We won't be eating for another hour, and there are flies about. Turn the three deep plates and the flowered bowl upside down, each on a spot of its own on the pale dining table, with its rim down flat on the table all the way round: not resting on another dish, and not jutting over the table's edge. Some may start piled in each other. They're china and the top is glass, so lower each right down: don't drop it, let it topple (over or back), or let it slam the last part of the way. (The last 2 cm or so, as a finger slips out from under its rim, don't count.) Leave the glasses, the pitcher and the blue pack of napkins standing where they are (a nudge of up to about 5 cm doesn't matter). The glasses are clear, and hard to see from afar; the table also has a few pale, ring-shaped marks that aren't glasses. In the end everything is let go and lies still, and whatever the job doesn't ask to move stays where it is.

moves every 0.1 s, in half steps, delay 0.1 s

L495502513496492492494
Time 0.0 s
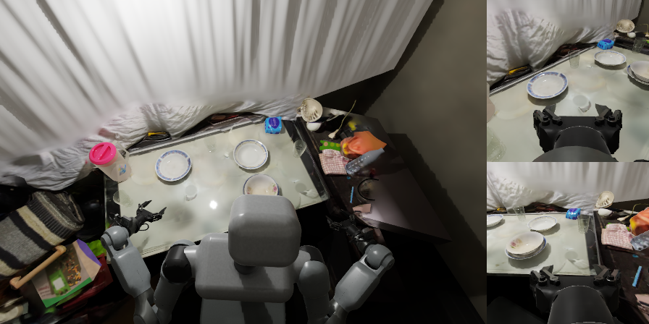C562 R610813345469557576593503537090e574794222 L388812355533557575591502459090e411791230

L493506527493484485494
L490510539491480478487
L489516543490478475490e451476506
L487522542490476473486e394406463
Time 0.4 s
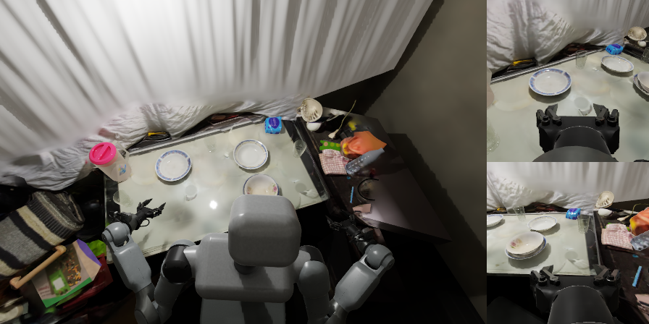C562 R610813345469557576593503537090e574794222 L386813361531556577595488471079e408791233

L487536530485478476490
L487546525481478474486e400398488
L487544525483478475490e428434511
L486542527486478474486
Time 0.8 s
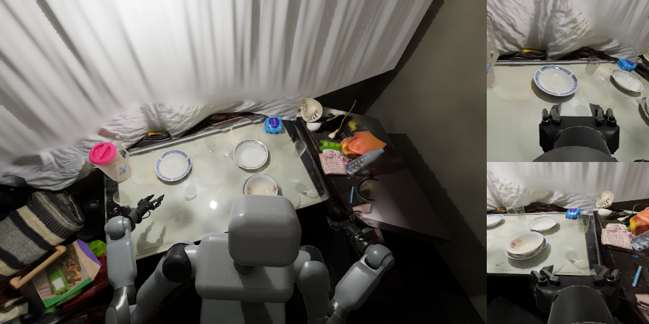C562 R610813345469557576593503537090e574794222 L384818370528556578594467489063e389774229

L486540529488476474490
L484536533488476474485e469484529
L489534532488476474490e470486532
L486534533490476475486
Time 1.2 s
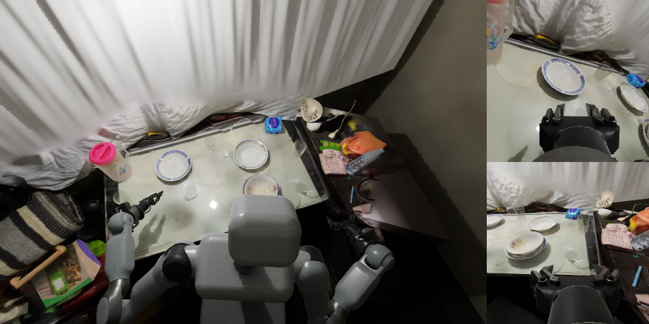C562 R610813345469557576593503537090e574794222 L381825376526558577586449509046e383770235

L489536532490476475490
L486534533490476473485e489510532
L489534532490476473490e486504533
L484536533492476476490
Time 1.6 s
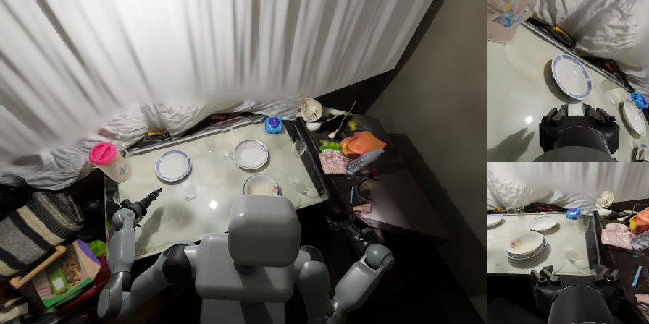C562 R610813345469557576593503537090e574794222 L379832383524558578571435527029e381773241

L489536532492476476495
L490534535492474474500e491508533
L492534535492474474500e482494534
L489538530490476475500
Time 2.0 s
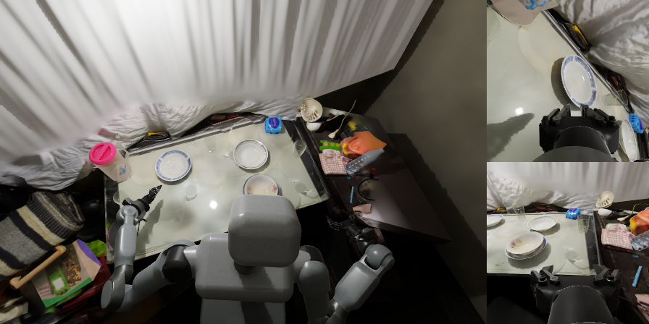C562 R610813345469557576593503537090e574794222 L377838390520559578551425543023e380776248

L493538532490476473500
L494534534492476474500e496510537
L497532533493476476500e488500534
L496524518494486487500
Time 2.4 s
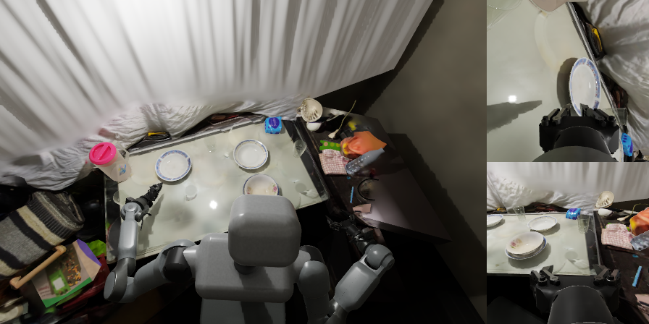C562 R610813345469557576593503537090e574794222 L376845397518560578527421555023e380779255

L501518515496494492500
L500516519498494493500
L502516518499494496500e488492521
L502514513499496497500e483484517
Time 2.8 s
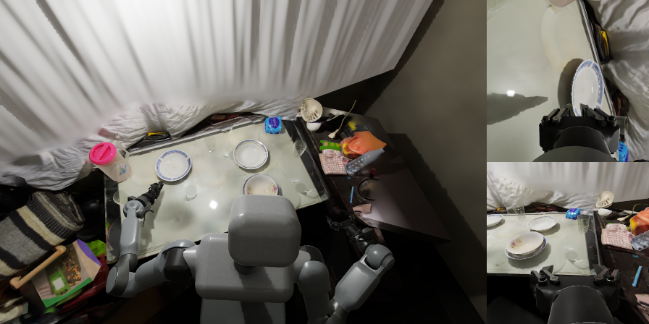C562 R610813345469557576593503537090e574794222 L376848401517560578518420558023e379780259

L500512511499498497500
L499508510
L499508508
L501508509499498497500e492492512
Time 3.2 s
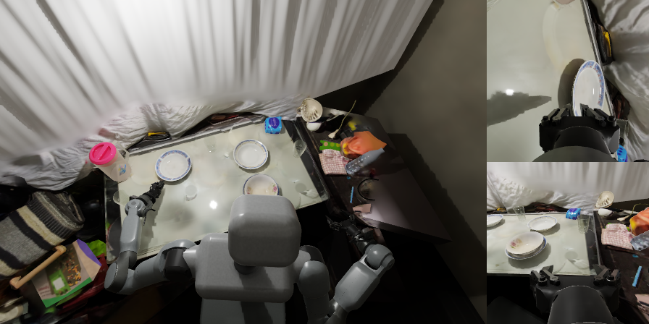C562 R610813345469557576593503537090e574794222 L376851403517560578516420558023e378778262

L501508509e489488513
L499506508498498499500
L499504504
hold
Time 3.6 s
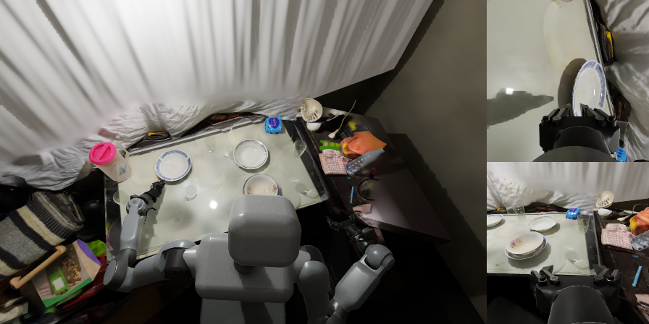C562 R610813345469557576593503537090e574794222 L377852404516561578514421559023e377778264

hold
hold
L504510514
L509518529
L511524536
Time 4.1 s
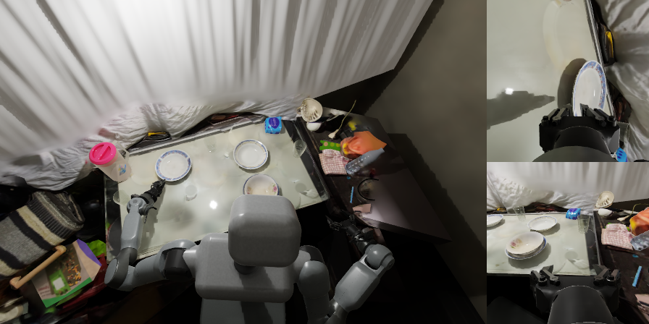C562 R610813345469557576593503537090e574794222 L377853406516561578514421559023e378779266

L508528537
L508530537
L508530537
L507526534e506508542
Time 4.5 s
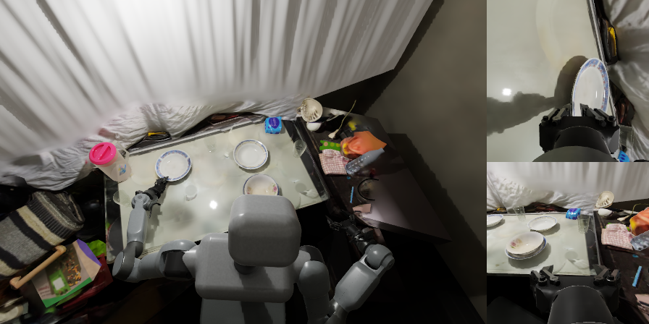C562 R610813345469557576593503537090e574794222 L379859414516561578514421559023e381783274

L506524532e505502540
L498520516500500500477
L497516503500500500477
L499510497500500500487
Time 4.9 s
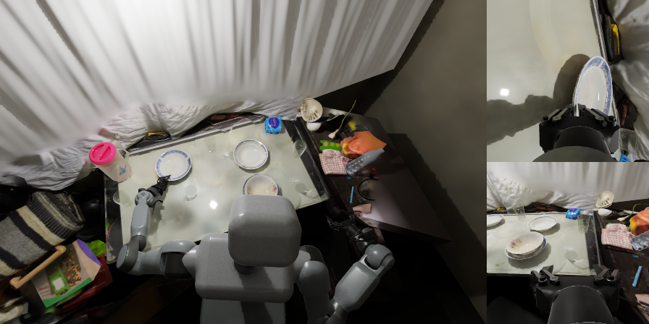C562 R610813345469557576593503537090e574794222 L380862419516560578513420559010e382785280

L502512494497500501493
L500486494497500501493
L500460494497500501493
L499464497
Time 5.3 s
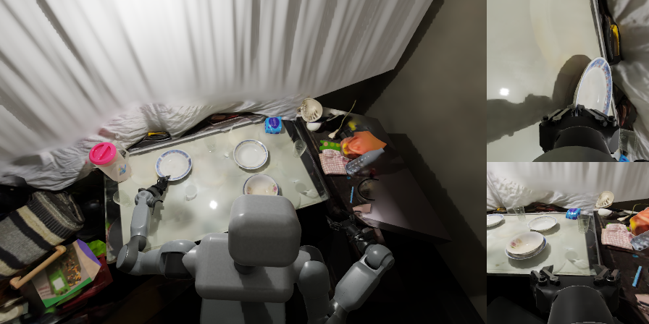C562 R610813345469557576593503537090e574794222 L380862418516561577513421560008e382785279

L501472509
L502484507
L500488506
L499486508
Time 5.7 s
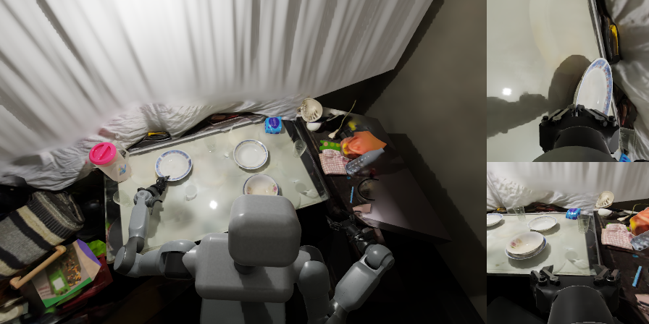C562 R610813345469557576593503537090e574794222 L380860417516562577514422561007e381783278

L499484510
L499486508
L500490506
L499496504
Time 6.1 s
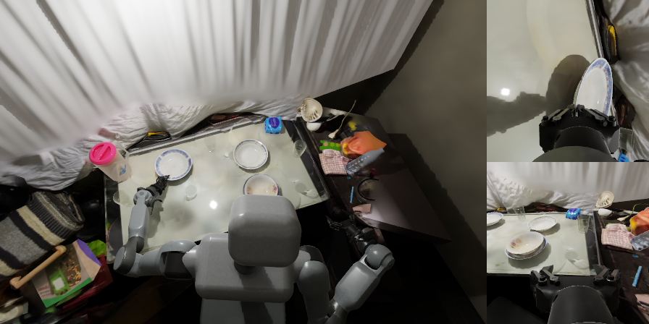C562 R610813345469557576593503537090e574794222 L380858418516561577514421560007e381783278

L499498502
hold
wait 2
L491490501500508513493
L482478502498516525493
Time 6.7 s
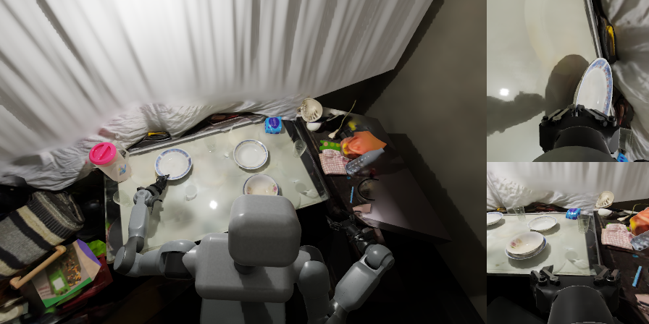C562 R610813345469557576593503537090e574794222 L380858418516561577516421559007e380782278

L480468508499522532493
L485468512499524532493
L485472512499524532493
L482472515499524532493
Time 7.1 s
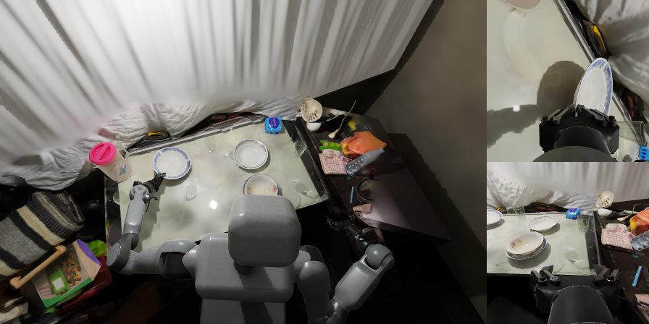C562 R610813345469557576593503537090e574794222 L375853419513565575541428556007e375776281

L483470517499524532493e473456522
L483472517502522530493e475456523
L481472517501524532493
L485476518499524532493
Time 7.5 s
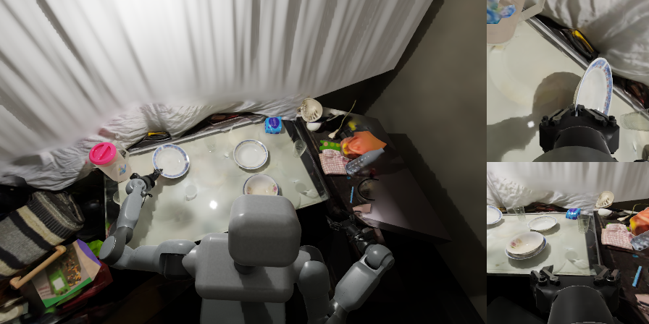C562 R610813345469557576593503537090e574794222 L371847422511568573566440546007e371768285

L486472523502524530493
L484470522502524530493
L482472521502524530493e487464525
L483472524505524529493e487464525
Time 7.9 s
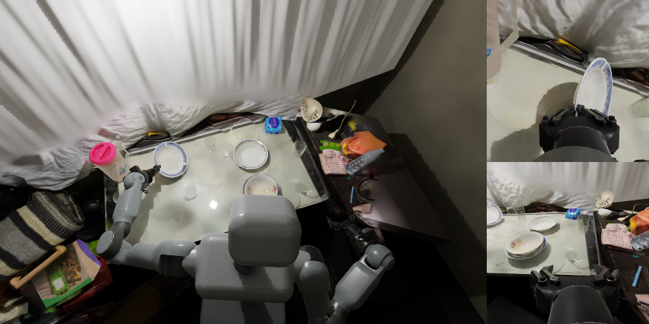C562 R610813345469557576593503537090e574794222 L369841426509569571585457531007e369764289

L483472524504524531493
L485474524504522531493
L489470526505522529493
L489470526505524529493
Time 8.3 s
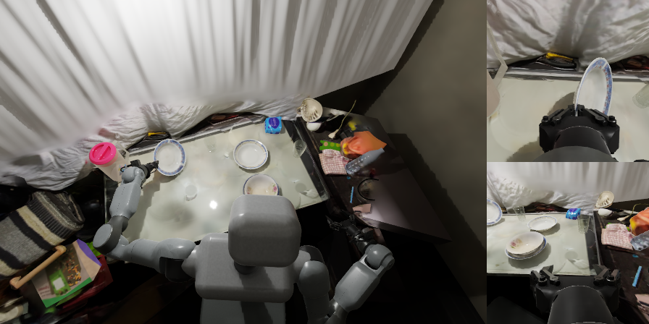C562 R610813345469557576593503537090e574794222 L367835431507569572596477513007e367758294

L491470525506524532493
L493470525506522532493e494474517
L498470525506522530493e495474515
L501466526508524531493
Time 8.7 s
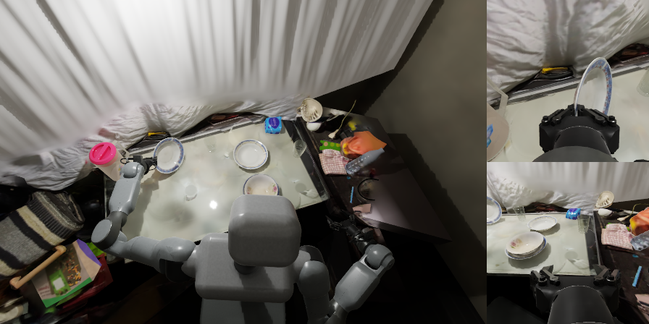C562 R610813345469557576593503537090e574794222 L365829436504568573600499495007e366755297

L502470524508522532493
L505472523508522532493
L509472522510524531493
L507474522510522531493
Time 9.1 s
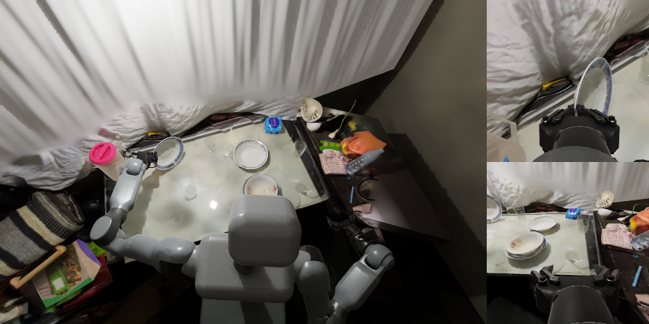C562 R610813345469557576593503537090e574794222 L366824440502565576595522479007e366752299

L509476518510520533493
L513478517510520533493
L513480517510520531493
L514482515512520532493
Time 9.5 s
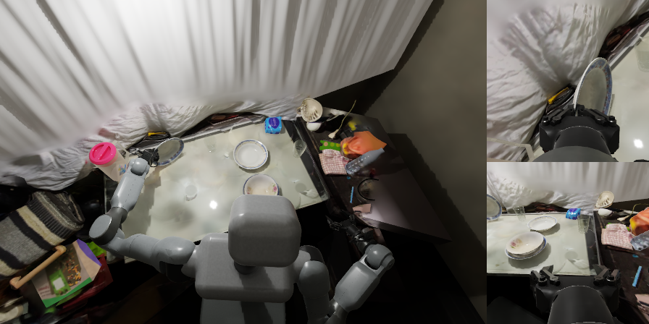C562 R610813345469557576593503537090e574794222 L368820443500560580583545467007e365750299

L514484514511518534493
L518486510511518534493
L522486510513518534493
L518490509513516536493
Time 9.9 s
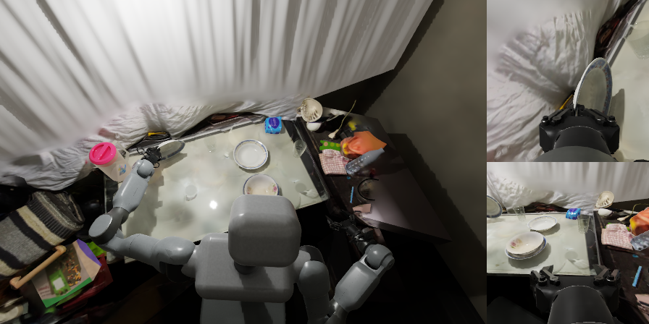C562 R610813345469557576593503537090e574794222 L371817445497553584564566461007e365749299

L521496505511516536493
L526498505511514534493
L528500504513514534493
L530506500513514536493
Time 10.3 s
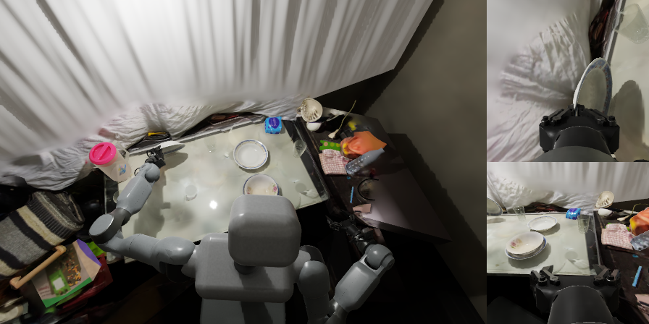C562 R610813345469557576593503537090e574794222 L374816446493545589541583461007e365749299

L529516495511512536493
L529518495512510532493
L522514497508508520493
L516514497504504512493
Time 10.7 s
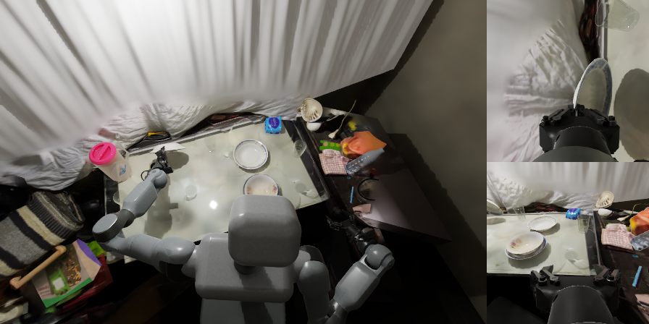C562 R610813345469557576593503537090e574794222 L379818446491537592517592465007e366752300

L508508501506502513493e506520500
L511512500507504511493e509522499
L506510500506502508493
L501504503506500508493
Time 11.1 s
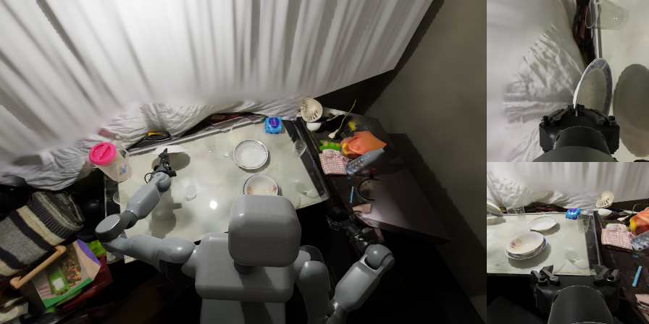C562 R610813345469557576593503537090e574794222 L381821445490534593510594467007e367755300

L505502504506502508493
L506508500504502508493
L503508499504502508493
L502504501504502506493
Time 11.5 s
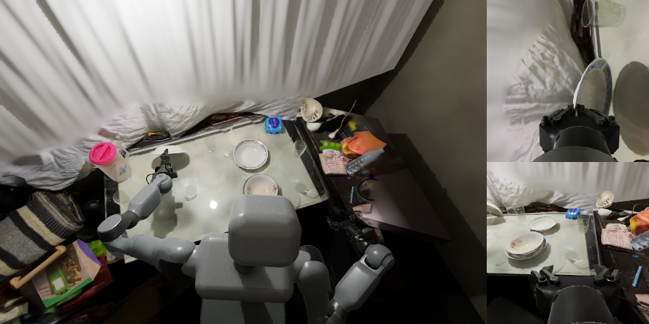C562 R610813345469557576593503537090e574794222 L382823445489532594505595468007e368756301

hold
L501496503
L503496503
L503496503
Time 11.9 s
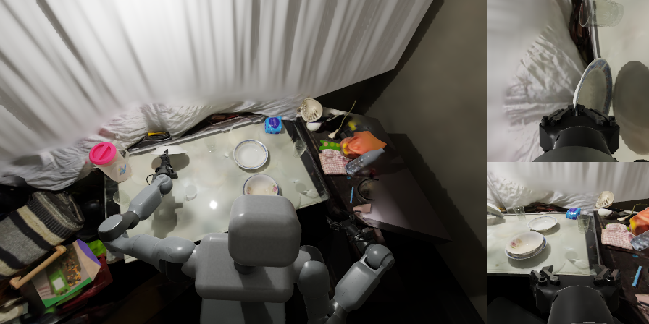C562 R610813345469557576593503537090e574794222 L382823445489531594504595469007e368756301

hold
hold
hold
hold
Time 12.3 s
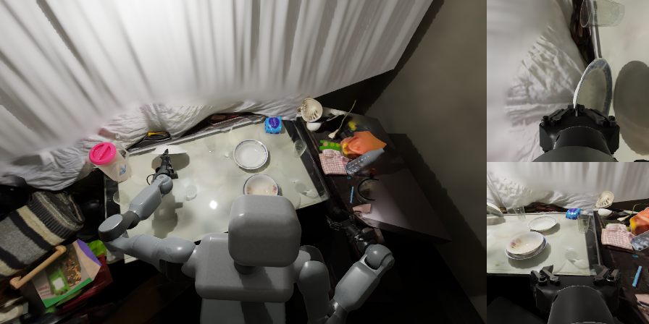C562 R610813345469557576593503537090e574794222 L382823445489530595503595470007e368757301

L500508500
L500514500
L501520496
L500518494
L500510487498500499514
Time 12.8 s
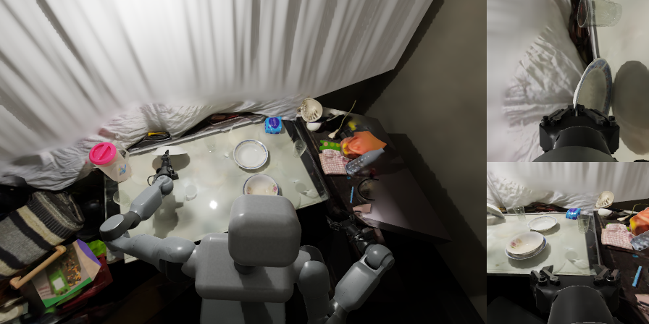C562 R610813345469557576593503537090e574794222 L382825445489530595503595470007e369758301

L502506482496500499507
L504510470494500498520
L504514463492500497513
L506524458490500499524
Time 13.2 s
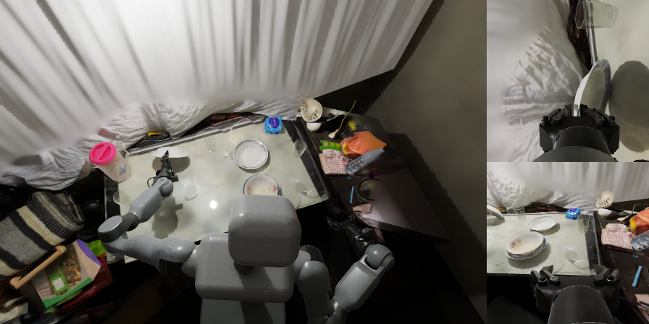C562 R610813345469557576593503537090e574794222 L382826441490531594503595469023e368756299

L507532456490500499517
L510544455490500499526
L508548454490500499518
L506554460488500498523
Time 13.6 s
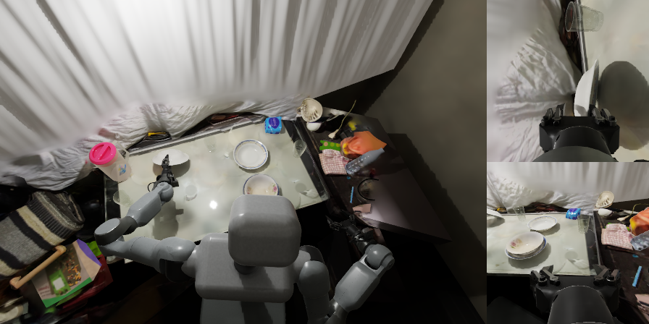C562 R610813345469557576593503537090e574794222 L384832433490536593504593464052e366755296

L504556463488500498515e503516486
L504564465490500499509e507524487
L505570468490500499500
L501568473490500499500
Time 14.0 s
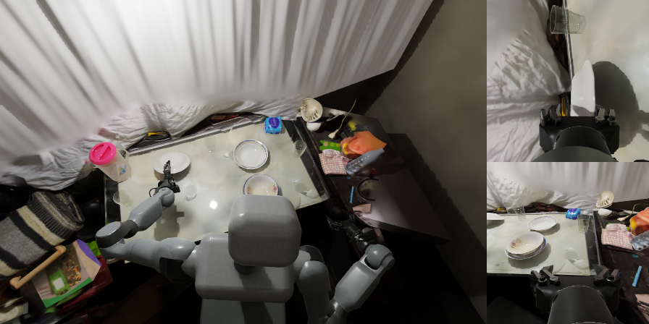C562 R610813345469557576593503537090e574794222 L385843426490542590505591458071e367758294

L500562477492500499500
L498554480492500499500
L502548484492500499500
L500536489
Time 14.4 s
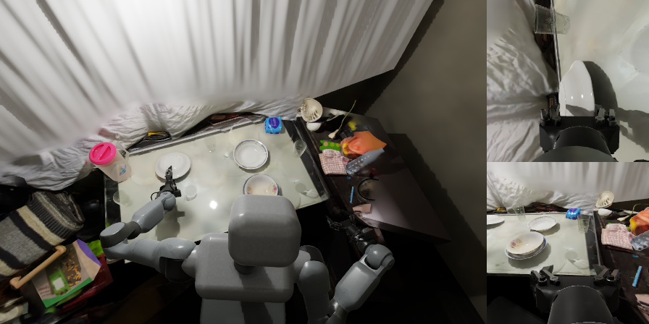C562 R610813345469557576593503537090e574794222 L385853423491547588505589454071e368761294

L501530492
L500520481494500498500
L502514471492500499500
L503508467492500499500e492494480
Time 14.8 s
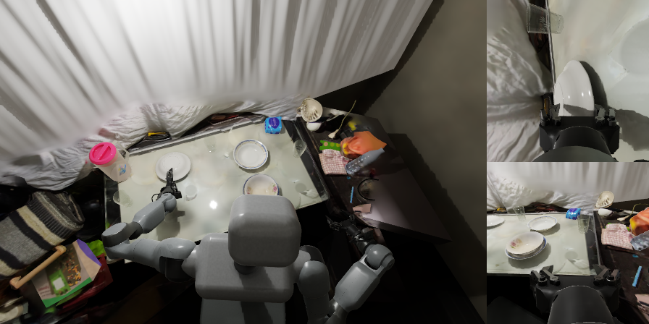C562 R610813345469557576593503537090e574794222 L385857421491549587506587452071e369762294

L507508468494500498500e492494480
L505506468494498498500
L505504468494500500500
L508506467492500499500
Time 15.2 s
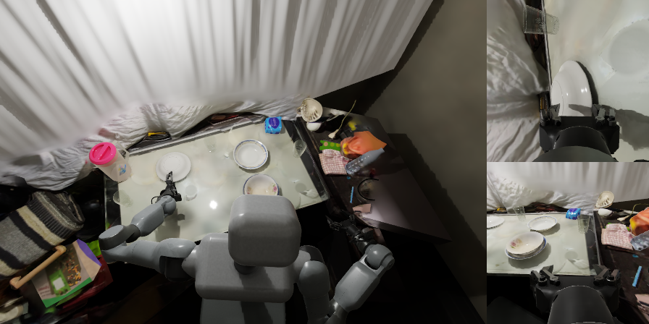C562 R610813345469557576593503537090e574794222 L386857415490552585506586449071e367760291

L506506466492500497500
L506490464
L506478458
L509458457
